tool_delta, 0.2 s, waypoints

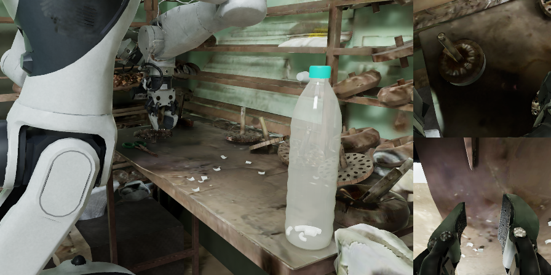R -127 223 1064, 0 100 0, 83 0 56, 34. L -155 105 1415, 79 58 19, 24 0 -97, 120. Camera 313, 0 23 97, 100 0 0

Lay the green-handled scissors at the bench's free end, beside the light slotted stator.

R486510475499501500501
